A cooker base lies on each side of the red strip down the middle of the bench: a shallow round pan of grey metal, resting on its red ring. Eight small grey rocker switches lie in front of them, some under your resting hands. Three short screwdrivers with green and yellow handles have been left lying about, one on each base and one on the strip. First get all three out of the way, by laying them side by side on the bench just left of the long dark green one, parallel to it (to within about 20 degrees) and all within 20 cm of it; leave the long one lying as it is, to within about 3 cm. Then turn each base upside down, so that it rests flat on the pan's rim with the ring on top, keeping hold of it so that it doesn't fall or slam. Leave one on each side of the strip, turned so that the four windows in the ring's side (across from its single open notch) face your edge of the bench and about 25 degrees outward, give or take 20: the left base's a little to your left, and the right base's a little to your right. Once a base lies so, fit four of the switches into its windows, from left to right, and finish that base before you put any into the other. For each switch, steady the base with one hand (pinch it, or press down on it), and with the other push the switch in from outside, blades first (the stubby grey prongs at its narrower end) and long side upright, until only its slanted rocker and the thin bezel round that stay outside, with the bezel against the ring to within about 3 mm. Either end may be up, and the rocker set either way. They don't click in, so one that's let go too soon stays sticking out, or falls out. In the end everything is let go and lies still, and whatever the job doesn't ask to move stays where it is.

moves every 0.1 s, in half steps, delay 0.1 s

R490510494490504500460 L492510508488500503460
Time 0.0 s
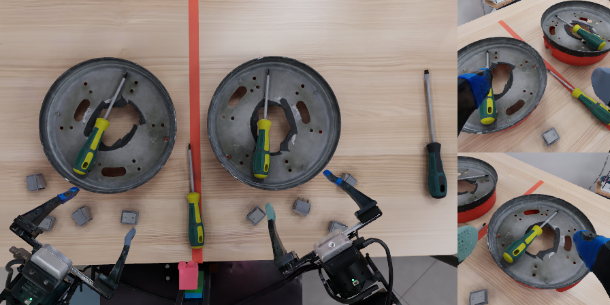C591 R529654237450531581583488555093e560618144 L461651228554533577582502442093e425618138

R477518487480506499460 L485518517478498505460
R449536472458512500467 L470534537457498512467
R432554459440518499486 L456550550439496519487e441522599
R416558454432520501495 L445556562431496525500e440522635
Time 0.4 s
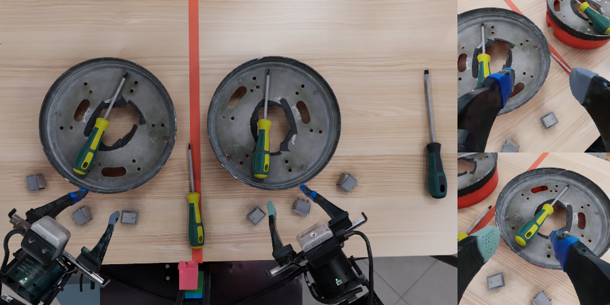C591 R523664230460557571587500549046e556620143 L456659233549560563583489446048e421621149

R412556458432522503500 L441562563427496525500
R410554464432522503500 L441560565429496523500
R407552468432522503500 L439558565429494523500
R411552472436522501500 L453542554445494515500
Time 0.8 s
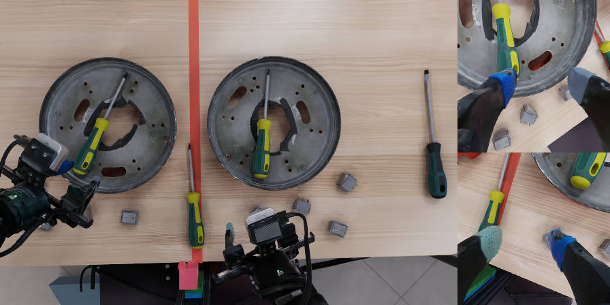C591 R508679218471589536594519528046e543629148 L445672243535591524587477457048e416625175

R411550474438522501500 L472526541464494508500
R431536485456516502500e463532570 L487514519484498503500e500482546
R448520498472510503500e491522560 L496506508e485480517
R484508507490502500500 L492500500
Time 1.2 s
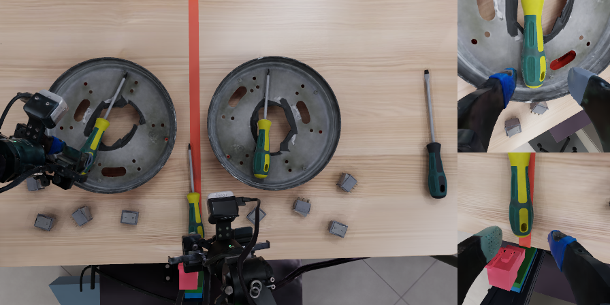C591 R494688211473596506596527508046e533636158 L443676247532594509589473462048e419624189

R499500512 L494498504
R502496508 L496498504
R502498506 L498498504
R502498506
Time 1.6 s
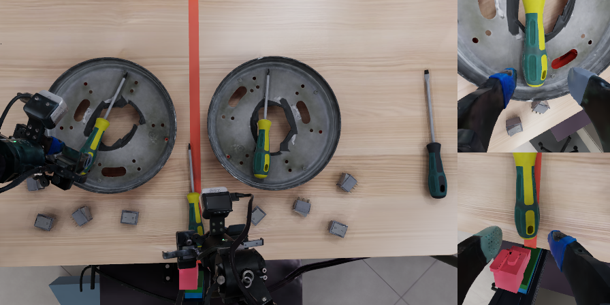C591 R494688212473596505596526508046e533637161 L442676248532594509589474462048e417623190

R502498506
R502498504
hold
hold
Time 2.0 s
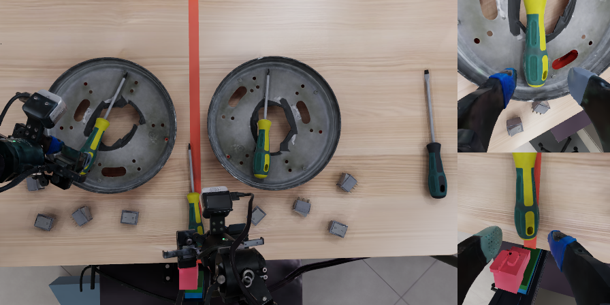C591 R494688212474596505596526508046e533637161 L442676248531594509589474462048e418624190

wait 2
R494516504 L504516500502498506500
R490532506504500500500 L508534498502498510500
R486546507 L514552495501498512500
R480552505502500500500e507506524 L520562491502498510500
R482540503e515506527 L514548491
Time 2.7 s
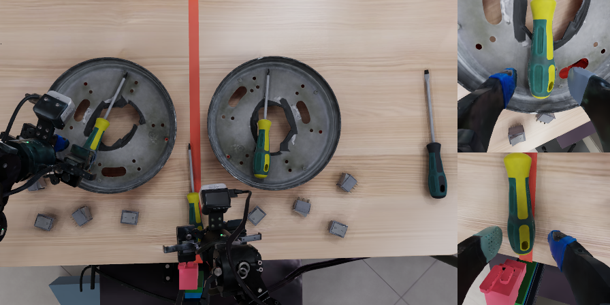C591 R492696214473596508596526507046e533638163 L443684249524596513592482464048e419625190

R494524504 L510530492
R502512506502498498460 L506514498500500500460
R500504504500500500460 L506508498500500500460
R498502500500500500468 L506504498500502500467
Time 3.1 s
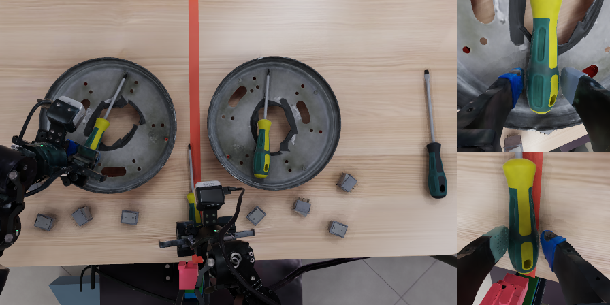C591 R491699215474596508596526508028e534638165 L444687248523596513592483465031e421627189

R500502500500500500472 L504504496500502500470
R500502498500500500472 L504504496500500500470
R498502498500500500472 L504504498500500500470
R498484498 L504488496
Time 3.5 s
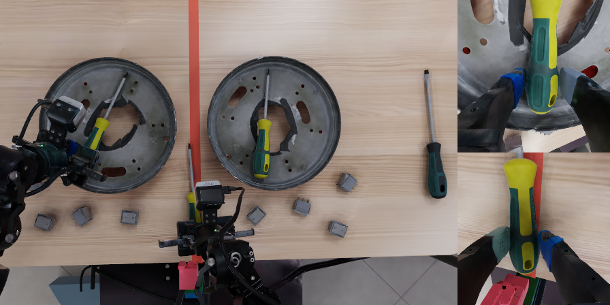C591 R491699215474596508596526508028e534638165 L444687248523596513592483464031e420626189

R500468500 L504472498
R498432502 L520446493506502500490
R500408500e522500511 L530426491514500503490e471480483
R520410509506496498490e531500515 L569432477526504503490e475488471
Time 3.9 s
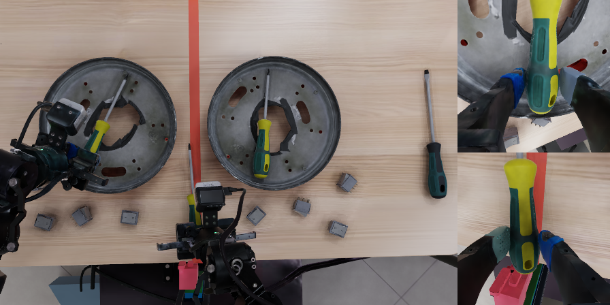C591 R491688214474596507596526507028e536638166 L447679247522596517593485465031e419626187

R543424520508494494490 L594450460532508507490
R585456534513494489490 L617474447526504503490
R610480541517492487490 L620484450520494501490
R630496540515490485490 L618514449500476492490
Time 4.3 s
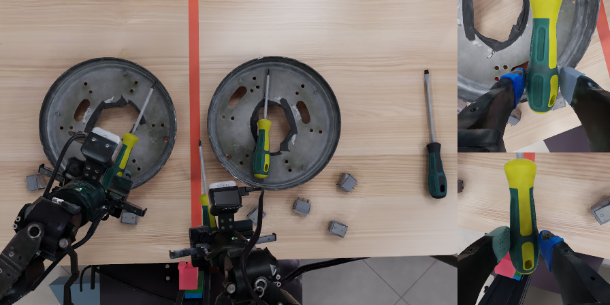C591 R504678219478597512597520514028e545636168 L465673239515593535594498465031e421629182

R632500536513490483490 L615540447485464485490
R636502536515492481490 L600558453477456485490
R635502534513490483490e584450498 L592566454473454485490e610548467
R637506530509492480490e580448502 L564572467478466489490e598536457
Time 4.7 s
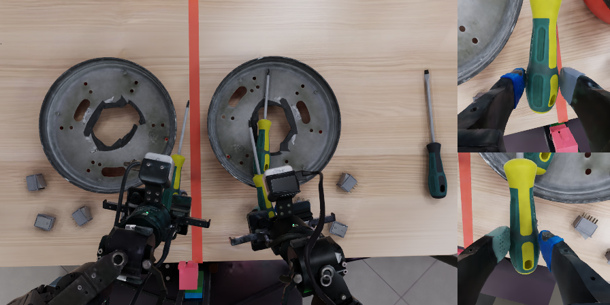C591 R528678227484597520597511523028e559630167 L486683230516595527599486493031e436637180

R643506533507494476490 L541576476482476493490
R639510533501502478490 L508568490492488500490
R635514532495508478490 L504556496e537506478
R633516534493512478490 L498534498e529504479
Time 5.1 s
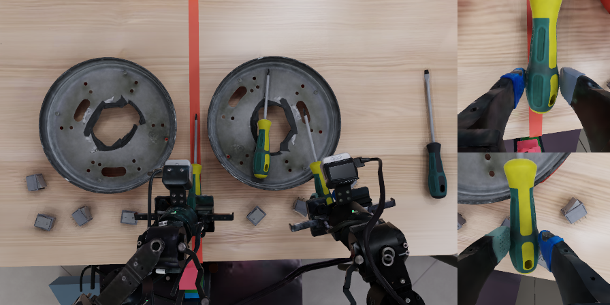C591 R554681232498598520597497523028e569624170 L491696228516596523598483504031e448641174

R632512542495514478490 L500518496
R632510544495516478490 L498506500500500500514
R630510546495514478490 L502500502500500500508
R622512546495514480490 L500500502500500500506
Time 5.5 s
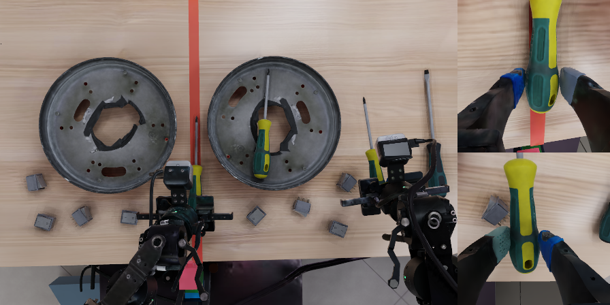C591 R579685238514598514598484515028e571622178 L491698227516596522598483504040e451641172

R618514544495514482490 L500498502
R584526538499510486490 L500486502e510500490
R551542530500508492490 L500472502e510500490
R509552518 L494446504
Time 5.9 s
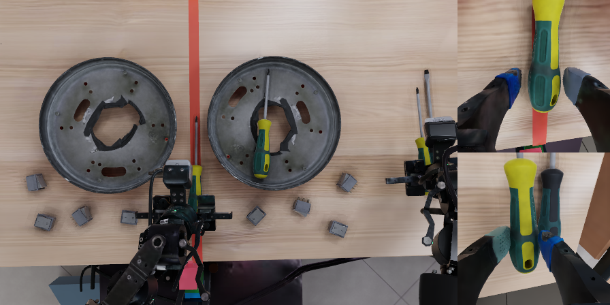C591 R599691244526596510596473509028e569621189 L491696227515596522599484504039e450641172

R493550512 L480428505500500496500
R490532510 L441426517504504498500
R490518508 L415430524506506498500
R494506508500498500514 L396444539506506498500e444488505
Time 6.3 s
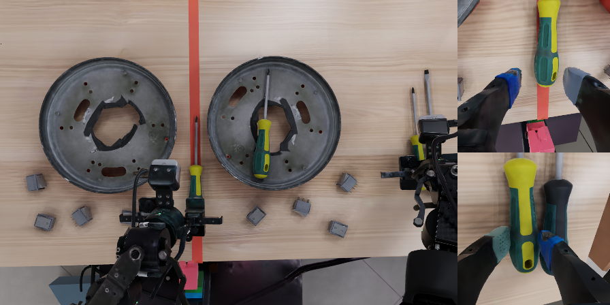C591 R599698244526596509596473507028e566622195 L481684228517596520598482501039e444640172

R494504506500498500510 L394456549506508498500e445486515
R494502504500498500508 L389472563504506498500
R494502502 L389482571504506500500
R494490502 L386492573502506500500
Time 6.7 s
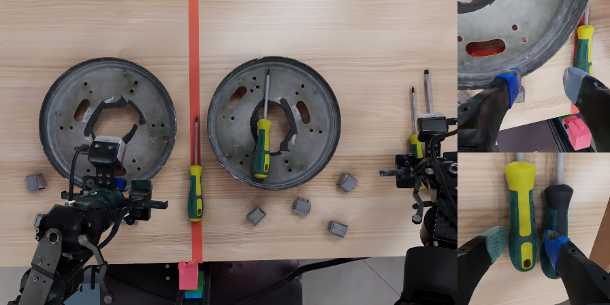C591 R599698245526596510596473508038e565622195 L462677239522595522598479494039e433636177

R494478502 L387494571502506500500e441462553
R486454501502496502500 L386492573502504500500e443456557
R484438495504498502500 L384492573502506502500
R452444496510492508508 L393492567500506500500
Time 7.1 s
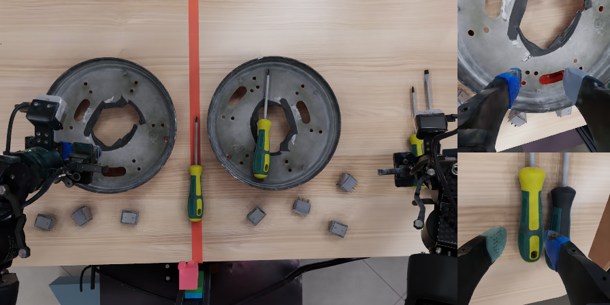C591 R595690246523597512597476509038e567622191 L441676253524595522597478487039e425630188

R422458492511488513508 L395492565500504498500
R396470489513484517505 L422494548
R386476489515484519500 L444496531500500498500
R382478489513486521500 L475498513e489476522
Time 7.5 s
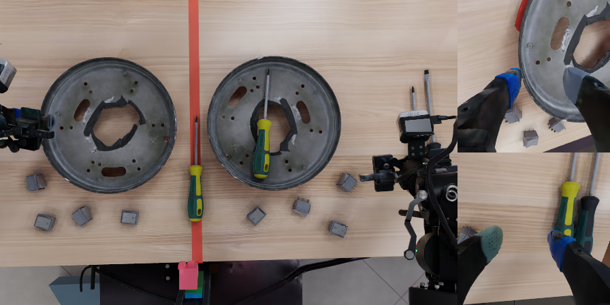C591 R577682247511596525598485515045e569623182 L425676263526594522596477484039e422623198

R378480488513488521500 L490498506e488484507
R372486492509498516500 L494498500
R370492494505508512500 L494496502
R366496498505514512500 L496496502
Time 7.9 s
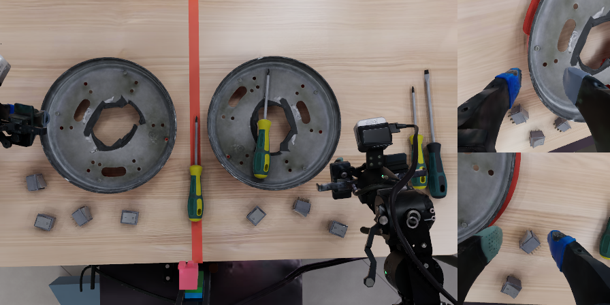C591 R555679246503595531599492514045e565627178 L425676263526594521596477483039e421621200

R362494502505520512500 L496496502
R366492504504522510500
R366492506504520510500
R396490507504514510500
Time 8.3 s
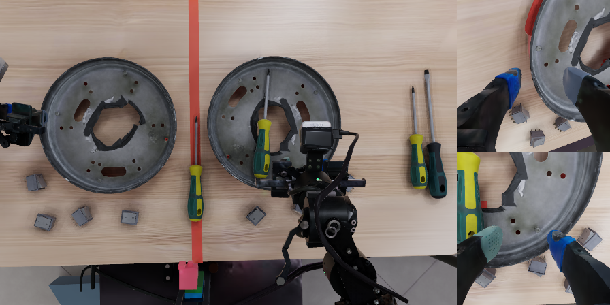C591 R532679246505594532600495498045e555633180 L424675263526594521596478484039e421621200

R424492504504508510500
R464494504502504504500 Le492492500
R484496501 Le492492500
R496498500
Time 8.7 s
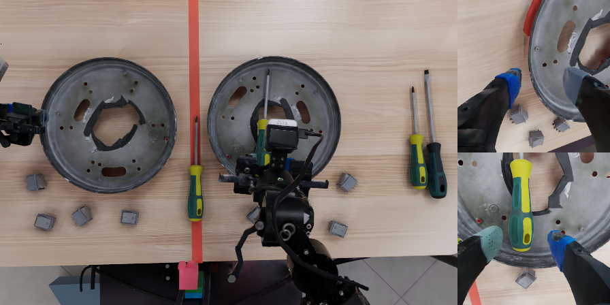C591 R522678247503594534600499495045e548636182 L424675263526594521596477484039e421620199

hold
hold
R498518502
R496534506
R494550506
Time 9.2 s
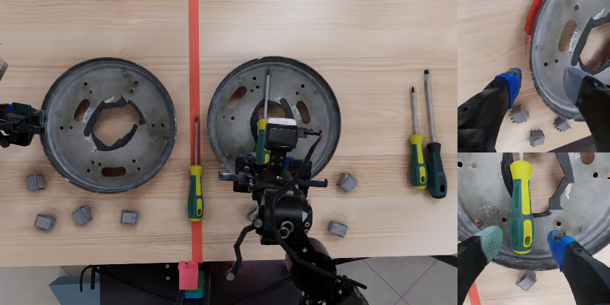C591 R523680248504594534600498494045e547636182 L424675263526594521596477484039e420620199

R490554506500500502500e463512488
R492542502e463510486
R492528496
R494514494498502502460
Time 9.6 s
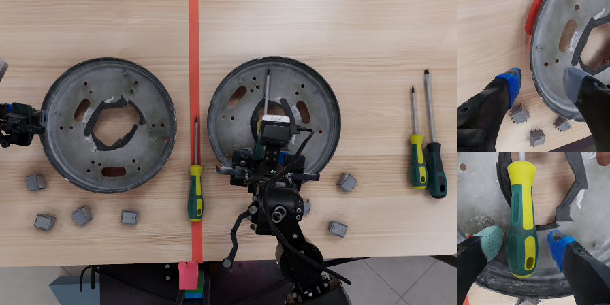C591 R521688249503594534600499494045e542638181 L424675263526594521596478484039e420620199

R498506496498500500460
R500504498500500500469
R500502498500500500471
R500502498498500500471
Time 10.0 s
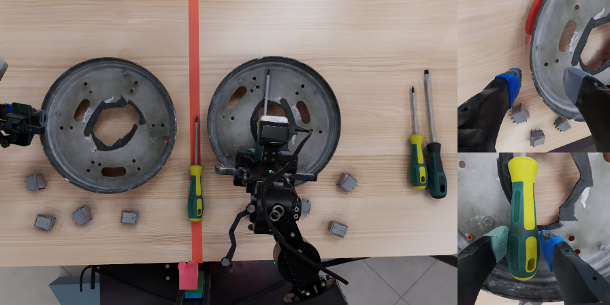C591 R521688249503594534600499494030e542638181 L424675263526594521596478484039e420620199

R500502498498500500471
R500488498
R500472498
R516450499
R538434502504498500490
R580448502506496498490e547488482
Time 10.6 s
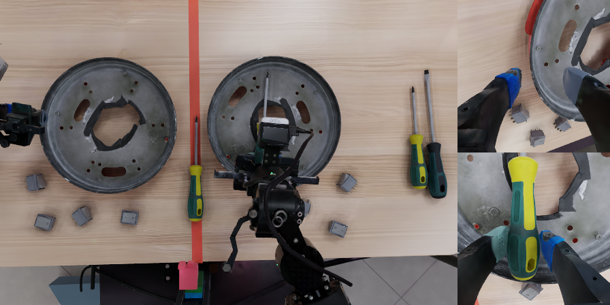C591 R523681248501594533600500494030e545637180 L424675263526594521596478484039e420620199

R610468495504494498490e561482471
R631488486500496496490
R639492486500494494490
R641502487500494494490
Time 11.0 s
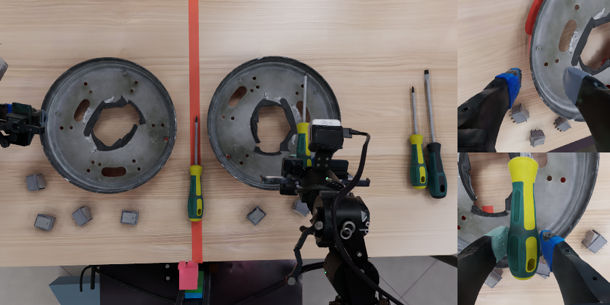C591 R543677247498594535600502500030e555633176 L424675263526594521596478484039e420620199

R641514483500496494490
R637528480498496496490
R635534480498494496490e549462490
R629538482498496496490
